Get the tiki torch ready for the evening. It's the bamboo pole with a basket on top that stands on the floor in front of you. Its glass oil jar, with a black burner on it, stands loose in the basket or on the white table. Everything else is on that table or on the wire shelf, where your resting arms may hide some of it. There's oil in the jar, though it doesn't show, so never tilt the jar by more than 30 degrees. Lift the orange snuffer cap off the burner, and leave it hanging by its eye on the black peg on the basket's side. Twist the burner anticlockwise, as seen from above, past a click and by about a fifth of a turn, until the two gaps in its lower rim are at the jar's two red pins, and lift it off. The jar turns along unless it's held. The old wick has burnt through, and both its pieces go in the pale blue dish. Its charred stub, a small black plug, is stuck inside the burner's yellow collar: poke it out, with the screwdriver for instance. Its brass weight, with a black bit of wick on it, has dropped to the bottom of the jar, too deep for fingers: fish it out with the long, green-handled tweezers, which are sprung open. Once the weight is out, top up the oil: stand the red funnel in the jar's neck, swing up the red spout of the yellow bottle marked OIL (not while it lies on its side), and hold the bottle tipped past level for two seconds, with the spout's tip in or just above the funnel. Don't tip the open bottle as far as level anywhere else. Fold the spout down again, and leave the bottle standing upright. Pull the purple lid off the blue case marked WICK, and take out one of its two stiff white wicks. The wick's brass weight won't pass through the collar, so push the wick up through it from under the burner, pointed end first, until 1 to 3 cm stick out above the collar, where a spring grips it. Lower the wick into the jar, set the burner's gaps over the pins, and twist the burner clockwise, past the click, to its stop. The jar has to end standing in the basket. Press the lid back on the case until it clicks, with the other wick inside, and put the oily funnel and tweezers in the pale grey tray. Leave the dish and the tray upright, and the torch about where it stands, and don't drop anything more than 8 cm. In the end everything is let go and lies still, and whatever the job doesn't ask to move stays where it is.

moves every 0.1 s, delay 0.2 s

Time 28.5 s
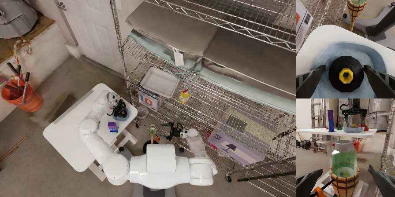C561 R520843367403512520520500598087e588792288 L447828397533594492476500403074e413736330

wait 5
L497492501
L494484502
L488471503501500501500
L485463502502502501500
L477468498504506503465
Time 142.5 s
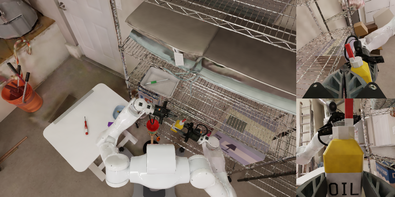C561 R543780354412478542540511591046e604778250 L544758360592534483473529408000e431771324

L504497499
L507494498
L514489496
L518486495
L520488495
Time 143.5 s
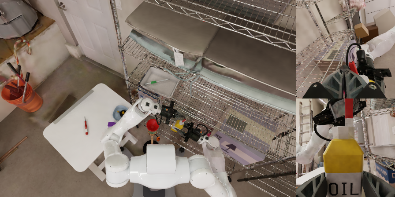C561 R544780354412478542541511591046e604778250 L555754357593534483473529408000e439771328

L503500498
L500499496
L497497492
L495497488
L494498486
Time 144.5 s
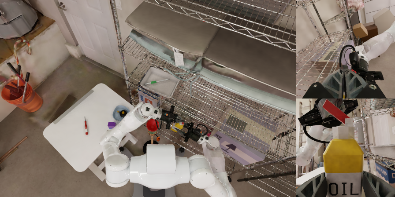C561 R544780354412478542541511591046e604778250 L554755350592534483473529408000e436773325

L495507495
L496506497
L495500500
L493495503
L488492503
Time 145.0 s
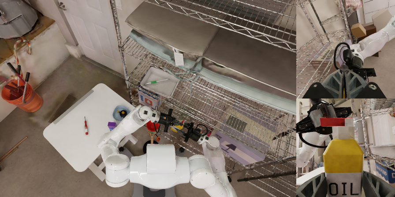C561 R544780354412478542541511591046e604778250 L551758347592534483472529408000e433775321

L486491503
L487492503
L490494503
L493496502
L494496501
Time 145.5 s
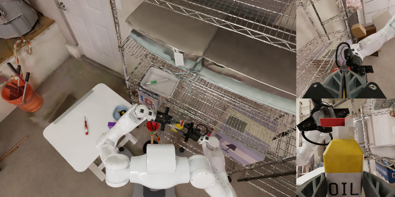C561 R544780354412478542541511591046e604778250 L546755348592534483473529408000e430773321

L493496501
L493496501
L493496501
L494496500
L497498500
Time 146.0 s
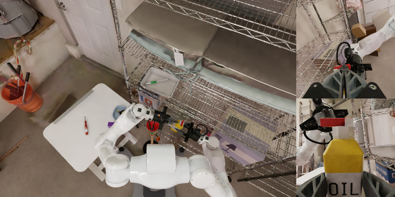C561 R544780354412478542541511591046e604778250 L543754349592534483473529408000e428773320

hold
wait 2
R503493504500502499490
R507487509499505497490
R513478518499508495490
R517473526499510494490
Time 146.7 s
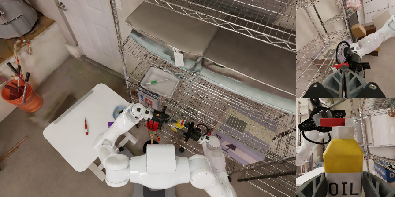C561 R544779355413479543542511590046e604777250 L542753349592534483473529408000e427772320

R516476529500510494490
R513481529501509494490
R512484530500509495490
R507490518500505497490
R506493519500505497490
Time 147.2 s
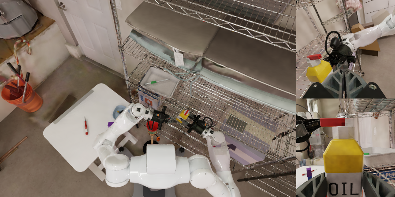C561 R553768370421489560559508580046e608775253 L542753349592534483473529408000e427772320

R508494528500508496490
R510492534500509495490
R505497520500505497490
R504498522500505497490
R505500531498508497490
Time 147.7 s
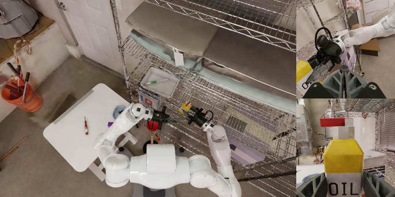C561 R557764382428494569569504572046e610776260 L542753349592534483473529408000e427772320

R506497536498510496490
R502499521499505497490
R501500519500505497490
R502503523499507497490
R502502523498506497490
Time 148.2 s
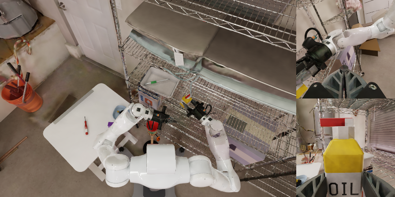C561 R559764395436499577577503564046e611777268 L542753349592534483473529408000e427772320

R501507516499504498490
R501510511499503498490e494507506
R500509506
R500506503
R500507501
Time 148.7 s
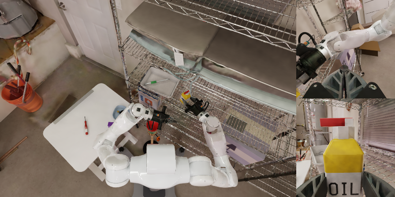C561 R560767404443504582582501557046e610779274 L542753349592534483473529408000e427772320

R500508500
R499508500
R499506500
R500505500
R500506500
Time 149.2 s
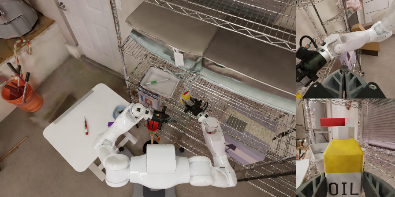C561 R560771404444504582583501556046e609780274 L542753349592534483473529408000e427772320

R500505500500501500530
R500502500500501500530
R499501500500500500525
R500501500500500500507
hold
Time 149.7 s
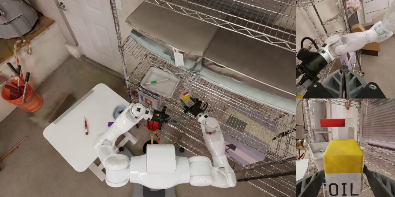C561 R560772404444504583583501556071e609780273 L542753349592534483473529408000e427772320

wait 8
R508500487 L496505503499499503500
R517499475 L492511507499499505500
R513498480 L493510507500499504500
R511497482 L489516509499497505530
R513497478 L483524513499496508530
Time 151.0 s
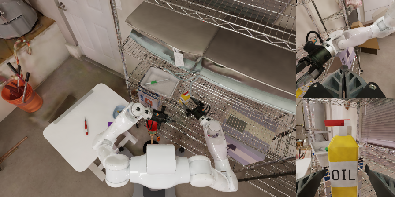C561 R565773399444504583583501556074e609779267 L540756350591537484472527408000e426771320

R513497479 L483525514499496509522
R506497489 L484525514498497509505
R501497497 L482526515498496509500
R499498499 L480529517498495510500
R499498499 L487518510499497507500
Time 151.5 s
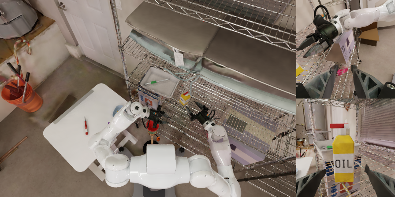C561 R570772391444504583583501556074e610776259 L533765356587548488474523406029e422769319

R499498499 L487517510499497507500
R498498500 L483523513499497509500
L479529516498496510500
L487518510499497506500
L487518510499497506500
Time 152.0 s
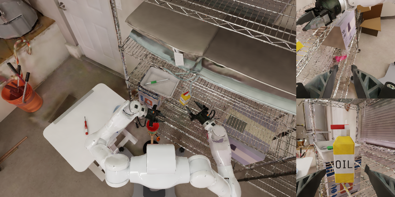C561 R570772391444504583583501556074e610776259 L524778363579561492477517404029e418765319

L483523514499496509500
L479528517498495510500
L487517510499497506500
L487518510499497507500
L483523513499496509500
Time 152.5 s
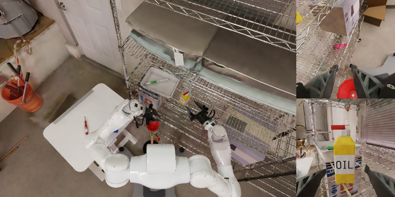C561 R569772391444504583583501556074e610776259 L517789369570571496481513403029e416763319

L479528516498496510500
L486518510499497506500e496491504
L489515509499497505500e497491504
L488516509499498506500
L488516509499498506500
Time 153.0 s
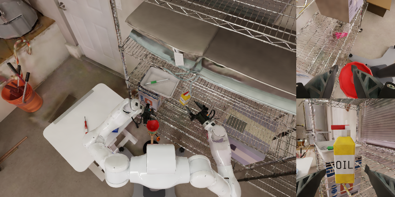C561 R569772391444504583583501556074e610776259 L509799375561579498485509402029e415760321

L491512507499498505500
L492510506500498504500
L495507504
L496506504500499502500
L495506504
